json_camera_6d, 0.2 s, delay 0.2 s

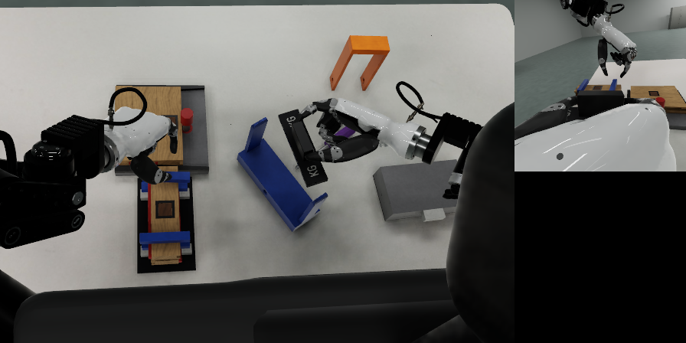R 70 -47 800, -95 26 -17, -31 -84 45, 53, tips -36 107 225, -28 176 204, -40 120 159, -60 125 150, -80 130 142. L -135 -12 811, 48 44 76, 15 -90 42, 38, tips 36 118 224, 31 172 207, 41 123 159, 61 128 151, 82 134 144. Camera 879, 14 -40 -91
{"right": {"position": [0.070, -0.047, 0.800], "rotation": [0.022, -0.479, -0.877, -0.309, -0.838, 0.450], "gripper": 0.053, "thumb": [-0.036, 0.107, 0.225], "index": [-0.028, 0.176, 0.204], "middle": [-0.040, 0.120, 0.159], "ring": [-0.060, 0.125, 0.150], "little": [-0.080, 0.130, 0.142]}, "left": {"position": [-0.135, -0.012, 0.811], "rotation": [-0.865, 0.082, 0.495, 0.154, -0.896, 0.417], "gripper": 0.038, "thumb": [0.036, 0.118, 0.224], "index": [0.031, 0.172, 0.207], "middle": [0.041, 0.123, 0.159], "ring": [0.061, 0.128, 0.151], "little": [0.082, 0.134, 0.144]}}

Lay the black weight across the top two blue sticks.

{"right": {"position": [0.069, -0.047, 0.800], "rotation": [0.023, -0.479, -0.877, -0.309, -0.838, 0.450], "gripper": 0.005, "thumb": [-0.036, 0.108, 0.225], "index": [-0.028, 0.176, 0.204], "middle": [-0.040, 0.120, 0.159], "ring": [-0.060, 0.125, 0.150], "little": [-0.080, 0.130, 0.142]}, "left": {"position": [-0.041, -0.069, 0.775], "rotation": [-0.709, -0.373, 0.598, 0.601, -0.764, 0.236], "gripper": 0.043, "thumb": [0.036, 0.119, 0.224], "index": [0.031, 0.172, 0.207], "middle": [0.041, 0.123, 0.159], "ring": [0.061, 0.128, 0.151], "little": [0.082, 0.134, 0.144]}}
